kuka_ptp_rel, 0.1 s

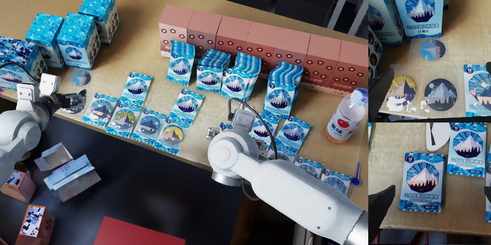R joints 29 77 -69 80 144 -13 70, 646 46 79, 53 -1 -85, -2 -100 0, 100. L joints -14 -16 61 -81 -96 19 -12, 671 530 80, 78 8 -62, 10 -99 0, 100. Camera 106 34 1087, 47 14 -87, 28 -96 0

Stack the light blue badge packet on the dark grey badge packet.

END
